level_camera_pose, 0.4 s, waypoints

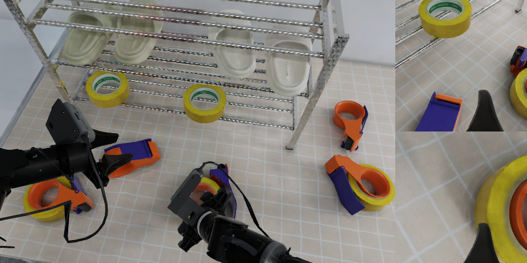R -5 694 229, -24 84 49, 61 -26 75, 55. L -159 536 308, 69 53 50, 58 1 -81, 51. Camera 768, 0 84 55, 100 0 0
R499673307476584549561474575055 L460634327569553550558501419051

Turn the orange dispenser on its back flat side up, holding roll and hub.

R497672310461583540574503567054 L460634328569553550559501419050
